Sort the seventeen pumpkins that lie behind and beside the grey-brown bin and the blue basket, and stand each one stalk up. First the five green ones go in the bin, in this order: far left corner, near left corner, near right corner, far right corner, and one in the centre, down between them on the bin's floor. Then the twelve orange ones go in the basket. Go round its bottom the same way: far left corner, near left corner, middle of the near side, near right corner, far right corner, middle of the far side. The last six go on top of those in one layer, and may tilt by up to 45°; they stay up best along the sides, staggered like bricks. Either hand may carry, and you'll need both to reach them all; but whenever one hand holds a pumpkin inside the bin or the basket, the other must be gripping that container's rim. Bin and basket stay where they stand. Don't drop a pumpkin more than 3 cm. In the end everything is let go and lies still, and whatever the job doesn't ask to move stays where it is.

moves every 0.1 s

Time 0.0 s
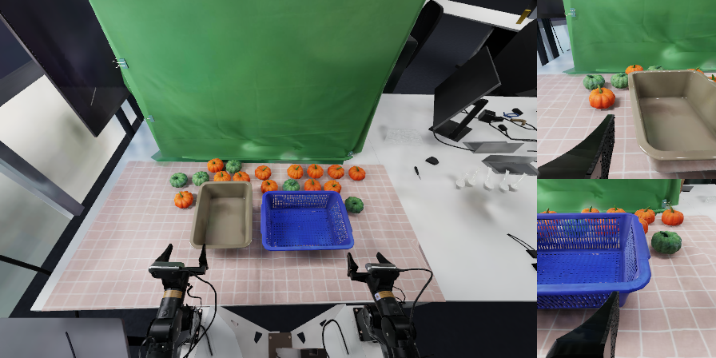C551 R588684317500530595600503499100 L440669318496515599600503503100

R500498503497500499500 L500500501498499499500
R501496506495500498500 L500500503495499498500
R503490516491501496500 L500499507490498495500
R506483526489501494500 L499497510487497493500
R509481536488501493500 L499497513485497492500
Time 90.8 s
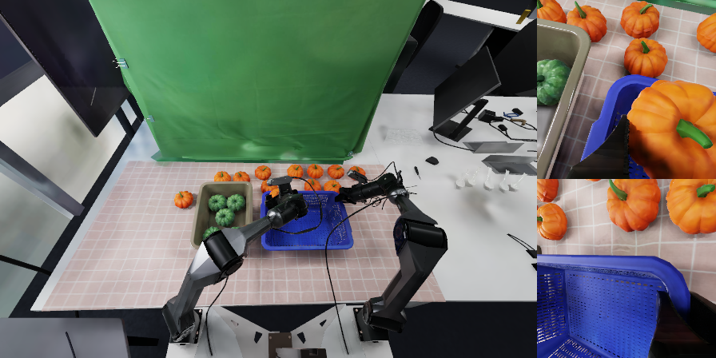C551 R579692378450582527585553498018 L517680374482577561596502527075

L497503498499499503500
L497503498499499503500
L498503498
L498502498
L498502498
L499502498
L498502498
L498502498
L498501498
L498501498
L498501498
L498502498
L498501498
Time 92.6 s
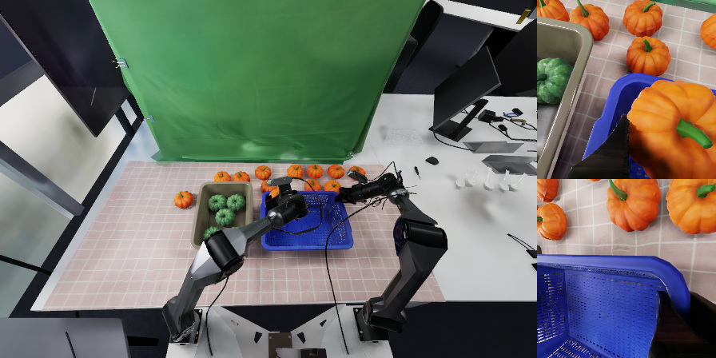C551 R579692378450582527585553498018 L517681373480577561596503528075

L509523492499498503500
L512532490499498504500
L513538489499497504500
L511538489500497504500
L505535492500497503500
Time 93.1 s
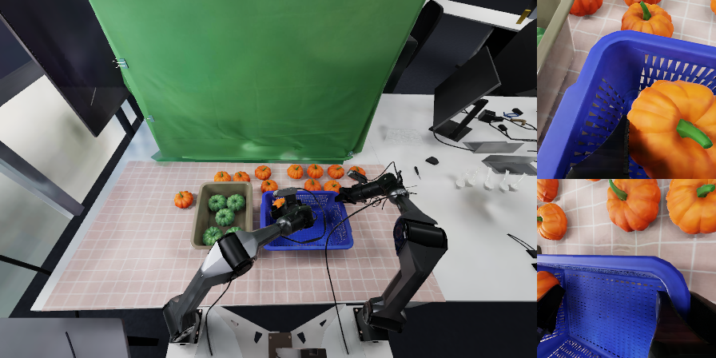C551 R579692378450582527585553498018 L522694369476577559595507530075

L501533495500498503500
L499529498
L499525499
L500519500
L500514500
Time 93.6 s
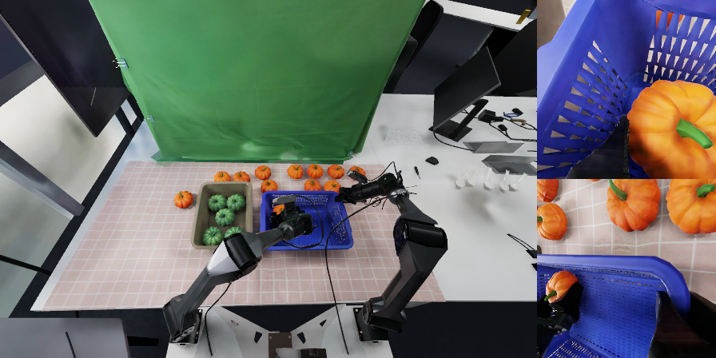C551 R579692378450582527585553498018 L521704368473577558594509532075

L500509500501500500514
L500506499500500501510
L500504499500500501505
L500504499
L500503500
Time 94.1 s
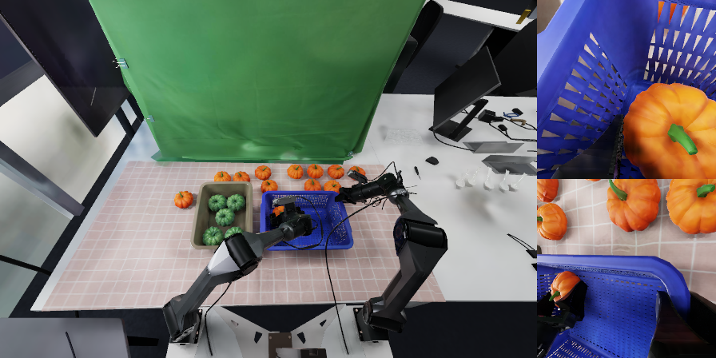C551 R579692378450582527585553498018 L521705368473577558594508532085

L500503500
L500495500500502501500
L501486500
L502470503499505500500
L502454506498507500500
L495442517497509499510
L488439526496511500510
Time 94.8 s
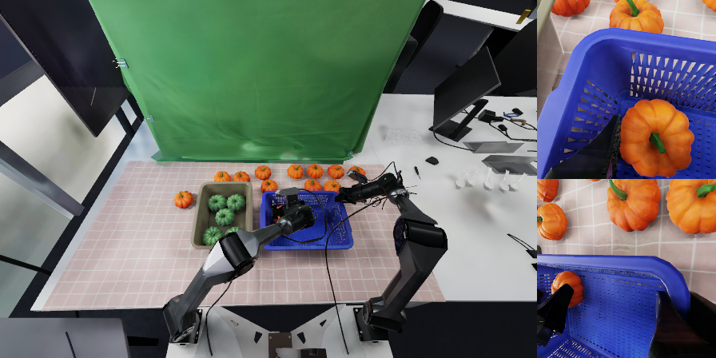C551 R579692378450582527585553498018 L523691372480579559597508522092

L479453531495511501508
L475468531495510502500
L474478530495509502500
L482487519496506501500
L481492520496505501500
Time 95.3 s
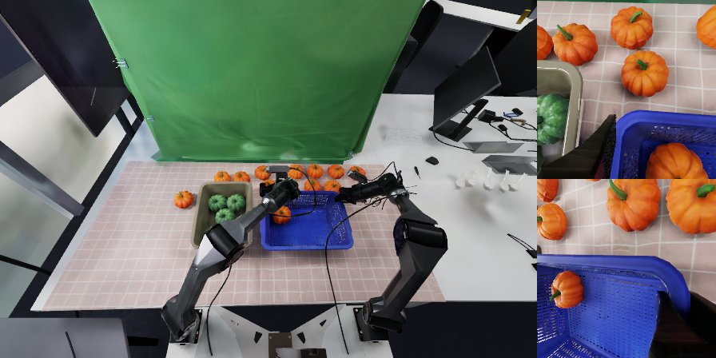C551 R579692378450582527585553498018 L514680385486582556599510510097

L477497523496505502500
L472499527495507503500
L478503520496505503500
L478507521496505503500
L476509523495505502500
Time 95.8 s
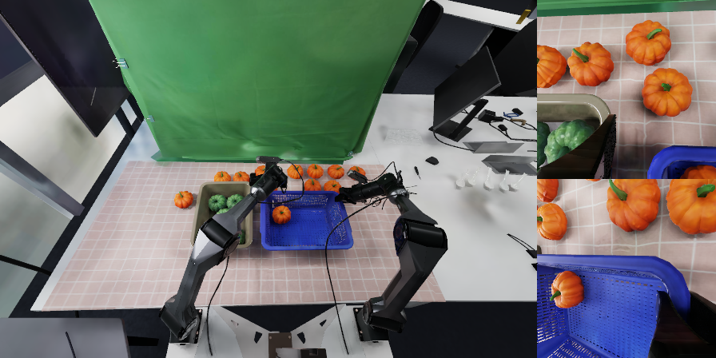C551 R579692378450582527585553498018 L504680394487584552599513503097

L473511527495507502500
L479508520496505502500
L478509520497505502500
L476511522497506502500
L473513525496507502500
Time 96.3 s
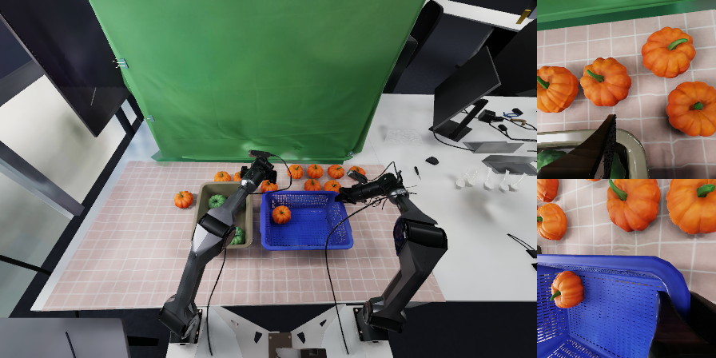C551 R579692378450582527585553498018 L495683402489586549599515496097

L479510519497506502500
L479511517497505502500
L479512516497505501500
L481513516497506501500
L482512514498505501500
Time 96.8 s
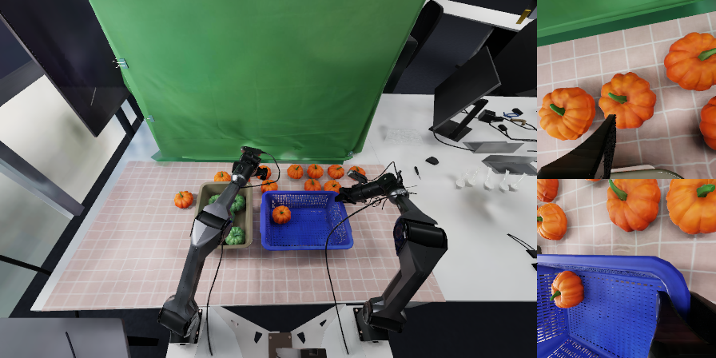C551 R579692378450582527585553498018 L486687410491588547598517488097

L485510511498504501500
L489508508499503500500
L493507507499503500500
L495507506
L496507506499503500500
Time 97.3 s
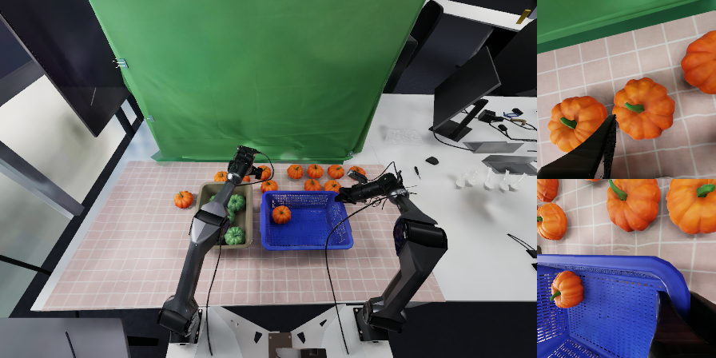C551 R579692378450582527585553498018 L480691414491588546597518483097

L495507505
L494507505
L494507505499502500500
L496505504
L499503502
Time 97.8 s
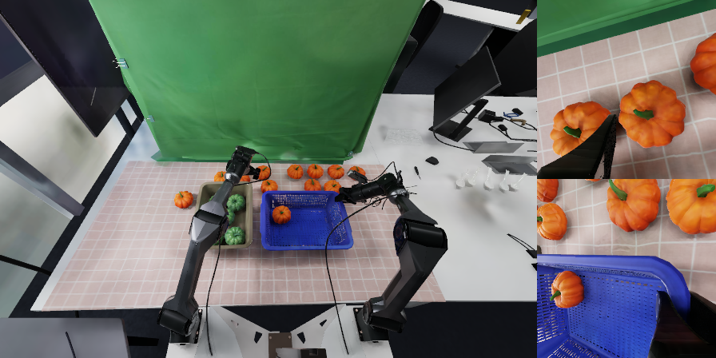C551 R579692378450582527585553498018 L478693416492589546596519481097

hold
hold
hold
L497505504500503500500
L492509508499505500500
L491519511499506501500
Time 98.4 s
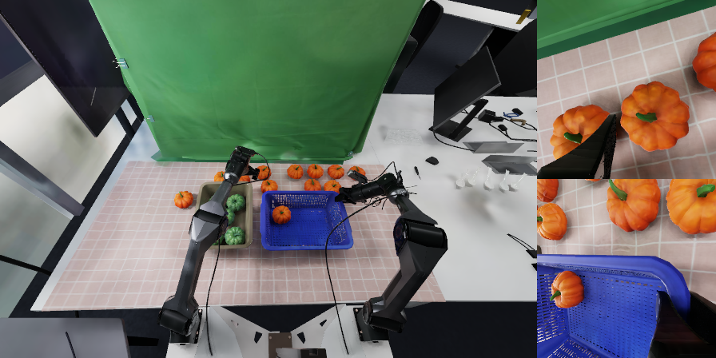C551 R579692378450582527585553498018 L477695417493589545596519477097

L491528511498505502500
L494529509498504501500
L497526507
L499518506
L499512506
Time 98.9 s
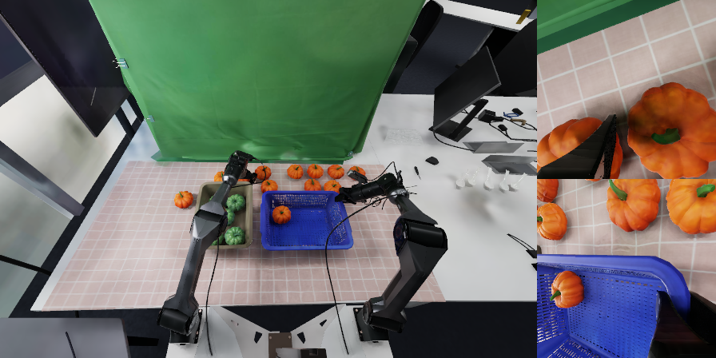C551 R579692378450582527585553498018 L474705419494590543594519472097

L499508504501500500495
L499506502501500500495
L500504501501500500490
L500502501501500500490
L500498502501500500490
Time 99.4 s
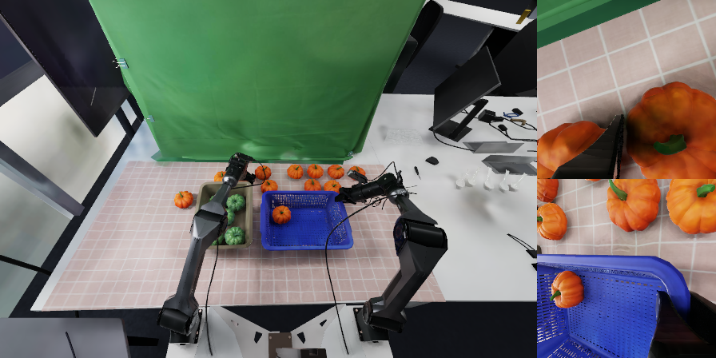C551 R579692378450582527585553498018 L474708419494590543594519472083

L500496502501500499490
L500496502501500499490
L499497501501500500490
L500497501501499500490
L500498501501499500490
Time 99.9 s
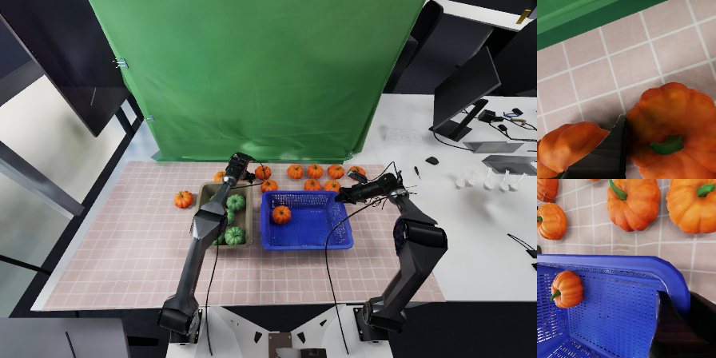C551 R579692378450582527585553498018 L474707419494590543594519472078

L500498501501500500495
L499498501501500500495
L500490500501500500495
L502483500502500500505
L505468498504500499500
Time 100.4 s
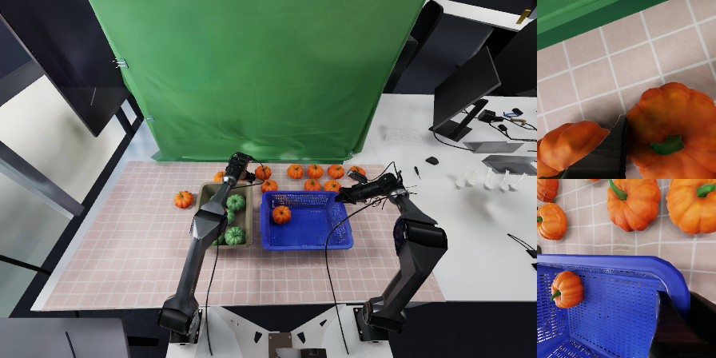C551 R579692378450582527585553498018 L474707419494590543594519472078

L507454497506500499500
L513440494508499499500
L520434489508499499500
L530439477506499499500
L536446467505499499500
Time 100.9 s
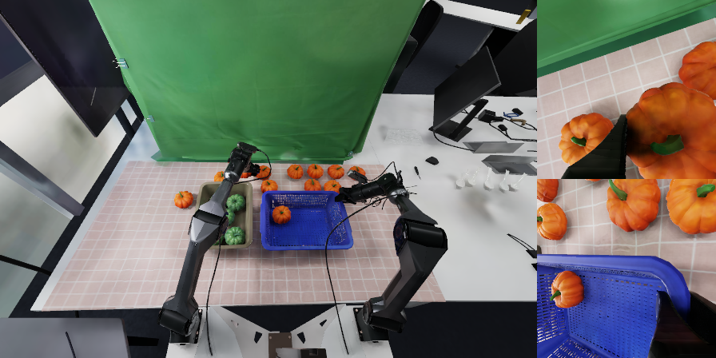C551 R579692378450582527585553498018 L480687417495587550595520474078

L535463463502499500500
L532478463500498500500
L527487464
L517492474
L517492475500498501500
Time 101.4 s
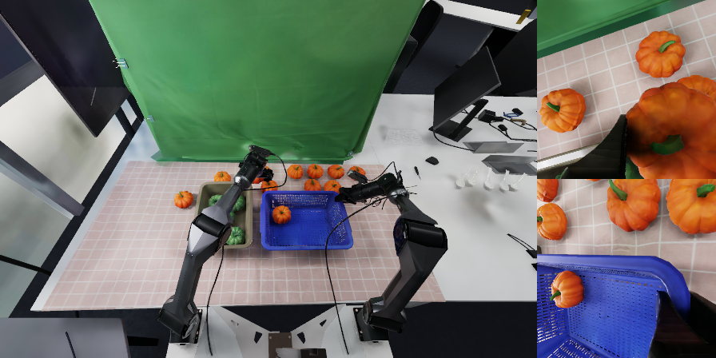C551 R579692378450582527585553498018 L494678402495587549595520475078

L519492472500498500500
L523493466499498500500
L518494473
L517496472
L516498469499498501500
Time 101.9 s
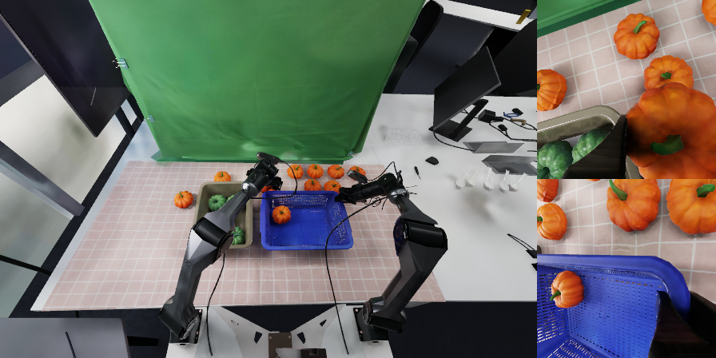C551 R579692378450582527585553498018 L502678390494588547595520476078

L519499465
L516497473
L515499472500499501500
L516501469500499500500
L518503464499498500500
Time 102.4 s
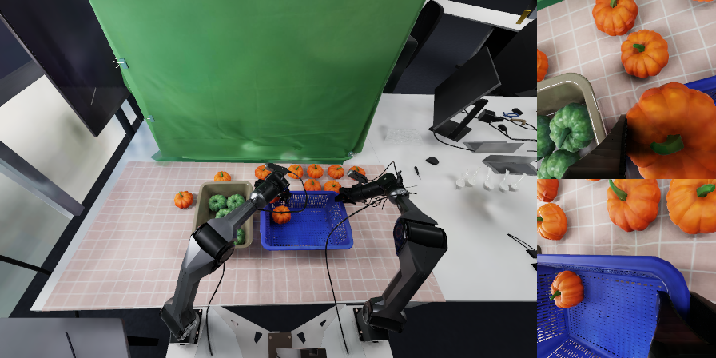C551 R579692378450582527585553498018 L510680377492589545595520477078

L514501472
L514503473
L513505470500498501500
L516508465499498501500
L514505473
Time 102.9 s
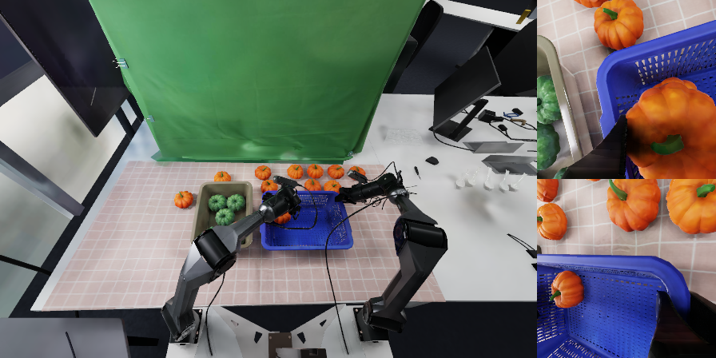C551 R579692378450582527585553498018 L518684364492590543595520477078

L511507473499499501500
L508509473499498502500
L508510473
L507509476
L504505483500498501500
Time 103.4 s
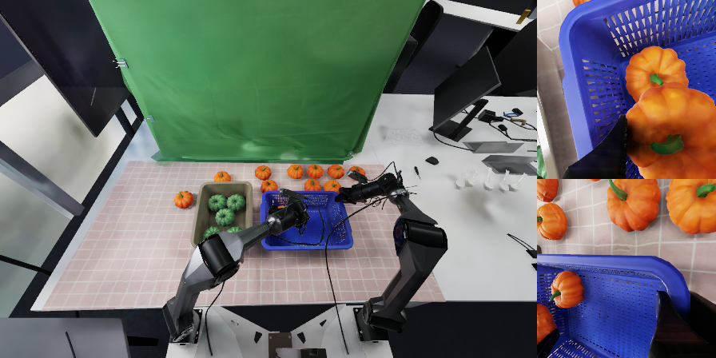C551 R579692378450582527585553498018 L523689354490591540595521478078

L502504487
L501503490
L500504491500499502500
L501503493
L500503493
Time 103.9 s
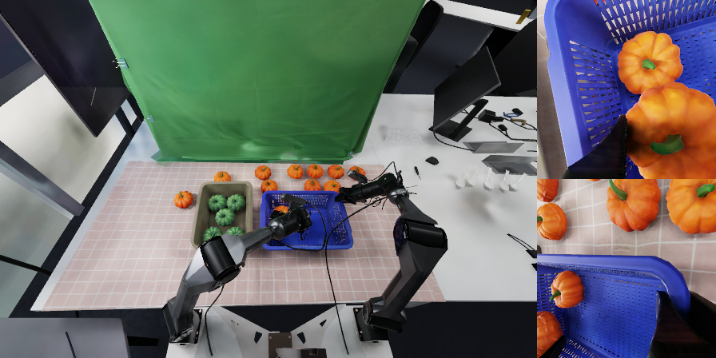C551 R579692378450582527585553498018 L524691350489591539596521479078

L500505493
L500506493
L500504495500499501500
L500502497
hold
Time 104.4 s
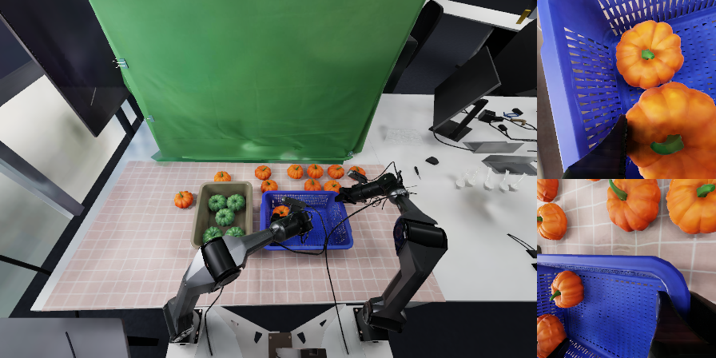C551 R579692378450582527585553498018 L524692348487591538596522480078

hold
hold
hold
hold
hold
hold
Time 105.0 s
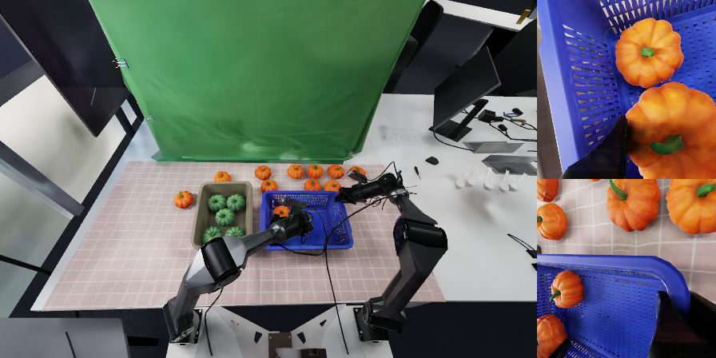C551 R579692378450582527585553498018 L524693348487591539596522480078

hold
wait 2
L502502494499501501500
L504505487
L501516487497500503500
L497525491496499504500
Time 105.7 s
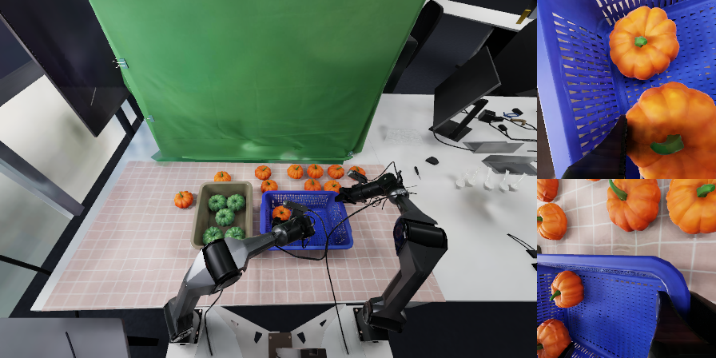C551 R579692378450582527585553498018 L525694345486591538595523479078

L494528497497498504500
L493529500498499502500
L496522502
L498516503
L499509503500499499514
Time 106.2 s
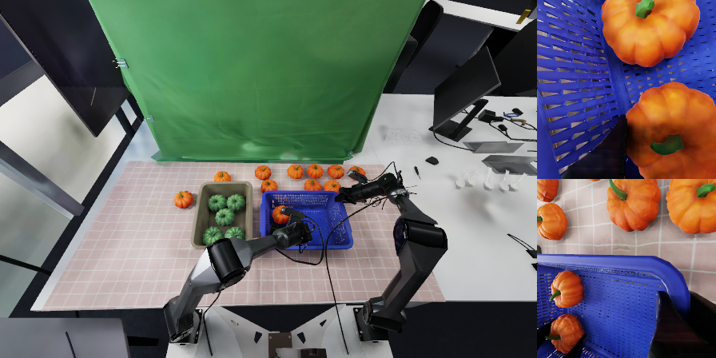C551 R579692378450582527585553498018 L522704343483592535594526479080

L499504503500499500511
L499503503500499500505
L499502503
L499502503
L499502503
L501494502500501499500
L503486502
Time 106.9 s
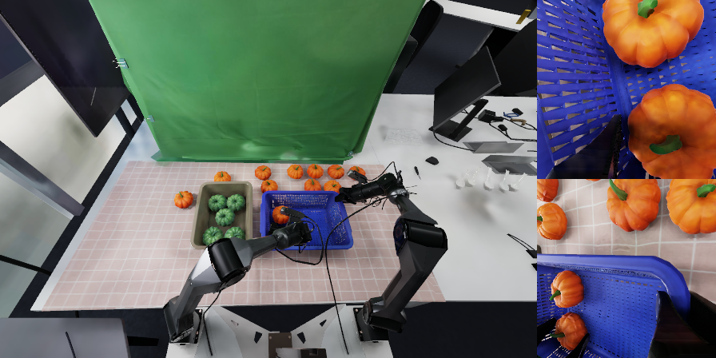C551 R579692378450582527585552498018 L522705343482592535594526479089

L504469504500503497500
L504453507501505495500
L491446512500506494506
L480445517499506494506
L468458520497504495506
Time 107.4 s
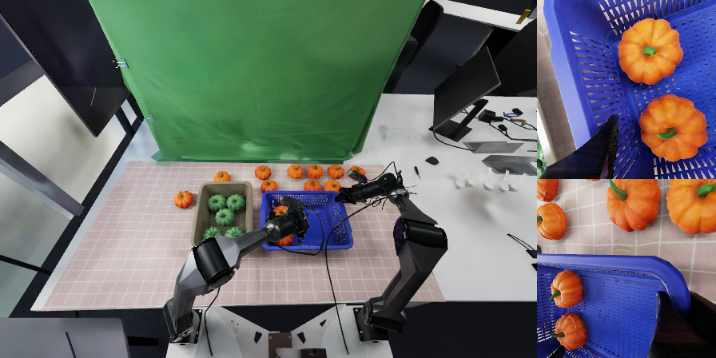C551 R579692378450582527585552498018 L520688348491592537594520472095

L464470519497503497500
L462479517496502498500
L473488511497501499500
L472491510497501499500
L468492510497501498500
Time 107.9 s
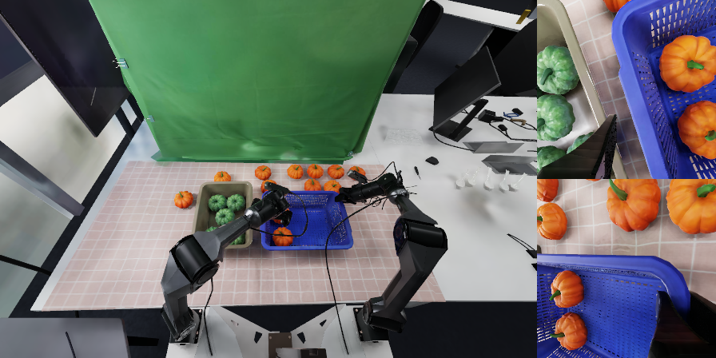C551 R579692378450582527585552498018 L507681354493594534594518470097

L462491512496502498500
L471492510497501498500
L473493511498502498500
L469493512498501497500
L464493513498501497500
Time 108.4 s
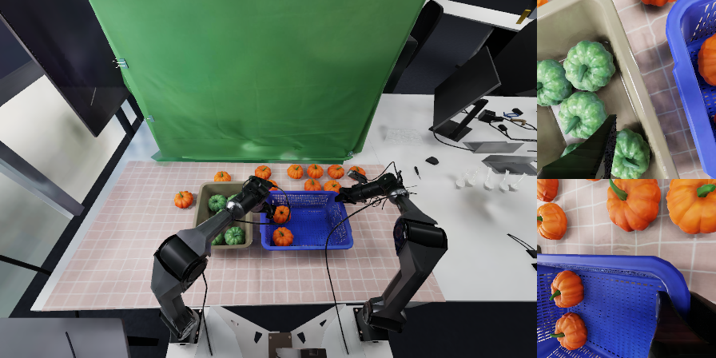C551 R579692378450582527585552498018 L492680359493595529594517469097

L473493511499501497500
L473494511500502497500
L470494512500502497500
L465494514499502497500
L474494511
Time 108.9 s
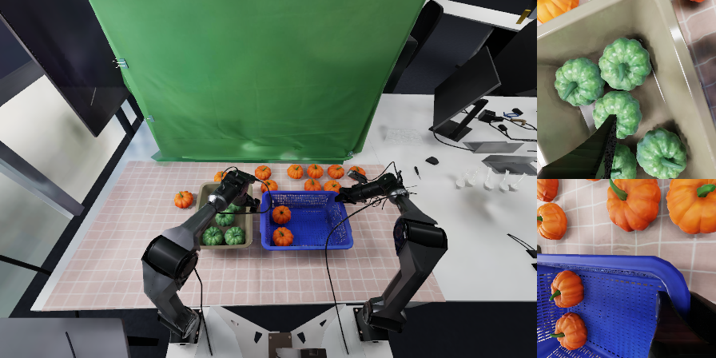C551 R579692378450582527585552498018 L478679364494596527594515468097

L473494510
L470494511500501497500
L464494513500501497500
L472494511500501497500
L473494510501501497500
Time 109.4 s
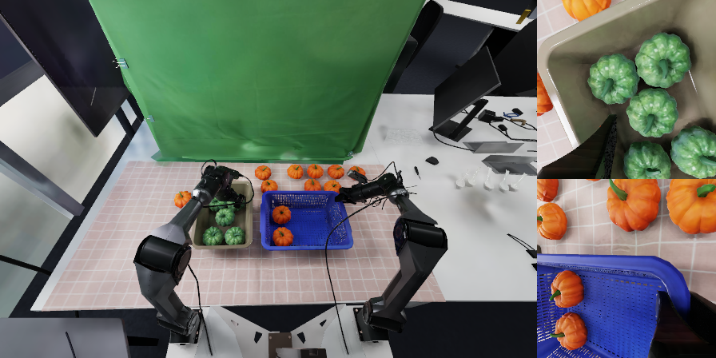C551 R579692378450582527585552498018 L464679368495597524594513467097

L470494512501502497500
L464494514501502497500
L472494512501501497500
L472497511501501497500
L469500511
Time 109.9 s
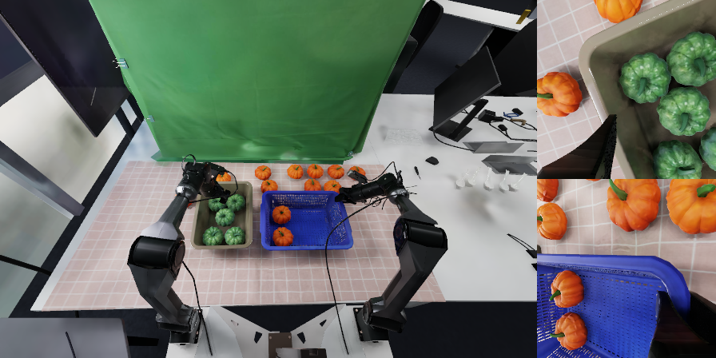C551 R579692378450582527585552498018 L451677371497597525594511467097

L464501512500502497500
L472500511
L472500510
L469501511500501497500
L464502512500502497500
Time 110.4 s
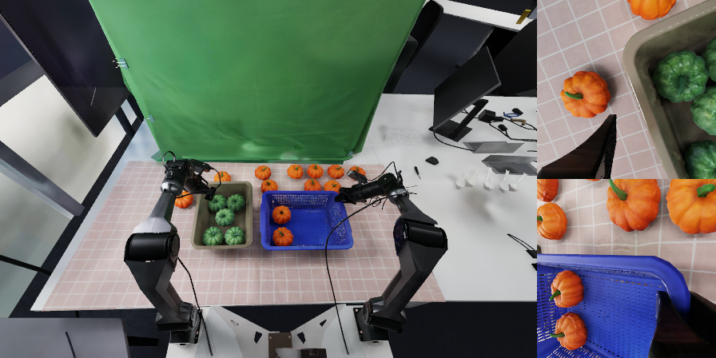C551 R579692378450582527585552498018 L436678375499597525594510466097

L472501509500501497500
L472504509500502497500
L469506510500502497500
L465508512500502497500
L473506509501501497500
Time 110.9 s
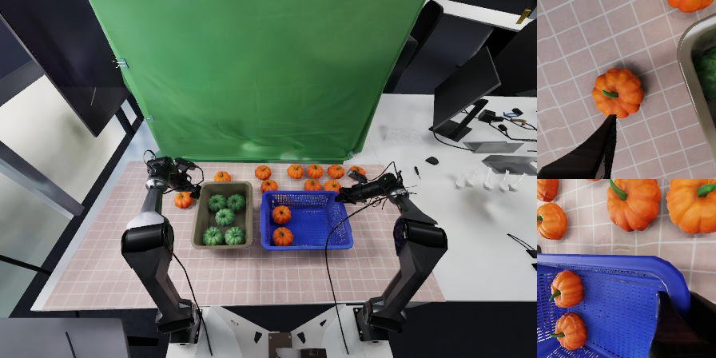C551 R579692378450582527585552498018 L422681379501597524593508465097

L477511509501502497500
L479514510501502497500
L480515512501502497500
L481513512502501497500
L486508511502501497500
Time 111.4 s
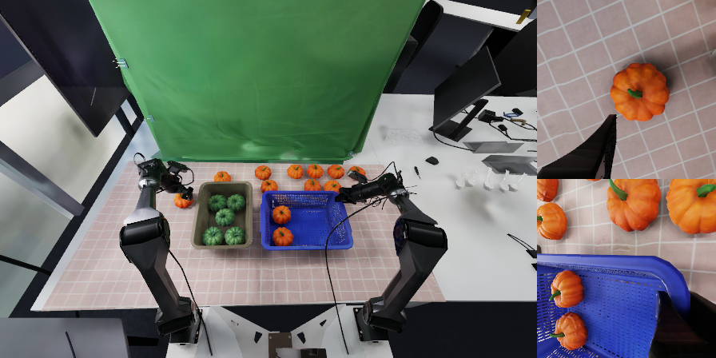C551 R579692378450582527585552498018 L414688381504597522593505463097

L491507510503501498500
L494507509502501498500
L495507509
L496507508
L496506508503500498500
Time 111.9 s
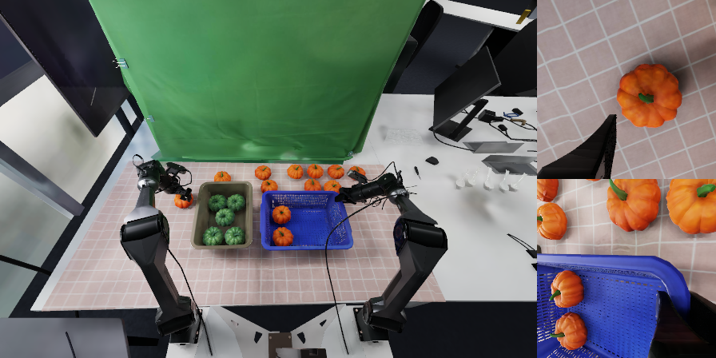C551 R579692378450582527585552498018 L412692382505597522593503462097

L496505508503500498500
L496506508
L497505507
L497501506
L498498506
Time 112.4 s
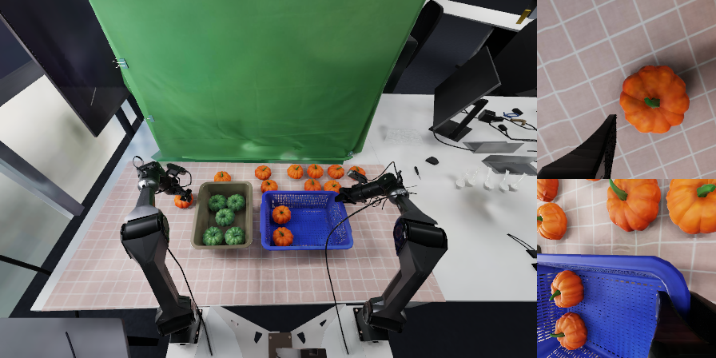C551 R579692378450582527585552498018 L411694383506597522593503462097

L498497505
L499498505
L499498506
L498498505
L499498505
L499498505
L499498505
L499498505
L499498505
L499498504
L499498503
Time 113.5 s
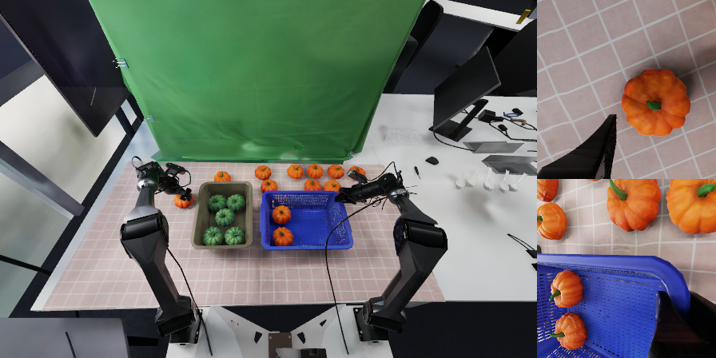C551 R579692378450582527585552498018 L410694384507597524593503462097

L499499502
hold
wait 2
L498505504499500499500
L497510507498501498500
L498521506497501498500
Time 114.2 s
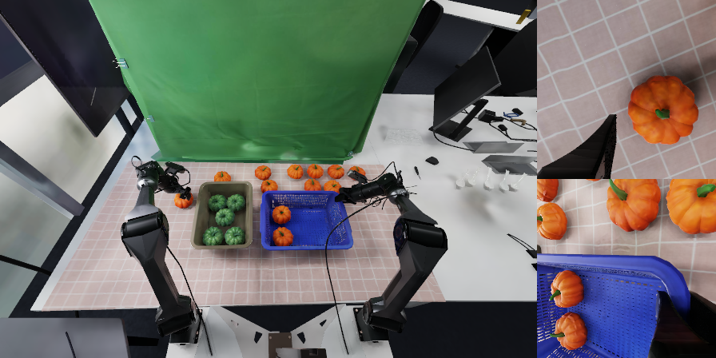C551 R579692378450582527585552498018 L409695387507597524593502462097

L501529502496501497500
L503530500496500498500
L503527500
L503520499
L503516499
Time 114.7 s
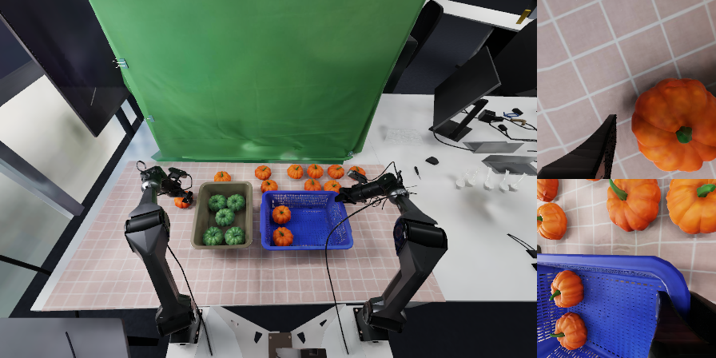C551 R579692378450582527585552498018 L409705387509597521593499463097

L502510498499501500495
L502506498499501500495
L502504497499501499490
L503503497499500499490
L503503497499500499490
